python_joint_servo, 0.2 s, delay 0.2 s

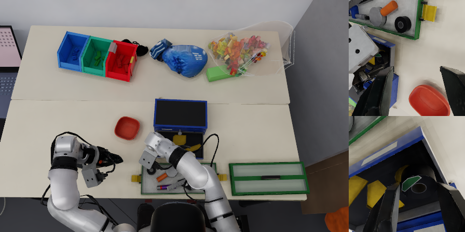R joints -102 0 98 55 6 -4 71, 327 62 57, 19 -8 -98, 50 86 2, 34. L joints -116 79 -117 30 65 -86 36, 243 208 141, 1 -58 -82, -10 81 -58, 44. Camera 63 20 1018, 37 0 -93, 3 -100 2
right.servo_j([-1.784, -0.001, 1.717, 0.965, 0.100, -0.067, 1.233])
right.gripper.move(0.034)
left.servo_j([-2.021, 1.385, -2.042, 0.516, 1.132, -1.506, 0.632])
left.gripper.move(0.044)

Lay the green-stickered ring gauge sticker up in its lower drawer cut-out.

right.servo_j([-1.782, -0.003, 1.729, 0.976, 0.087, -0.058, 1.234])
right.gripper.move(0.000)
left.servo_j([-2.024, 1.383, -2.045, 0.514, 1.135, -1.504, 0.638])
left.gripper.move(0.043)
